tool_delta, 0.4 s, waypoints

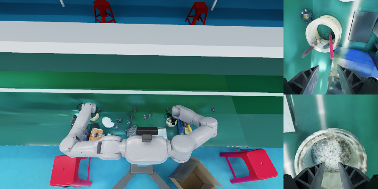R 333 1385 456, 0 100 0, 14 0 99, 19. L -476 1269 474, -33 93 16, 9 20 -97, 30. Camera 1436, 2 88 48, 100 -2 0

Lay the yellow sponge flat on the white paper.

R505496422500502501501 L500500500500500500501
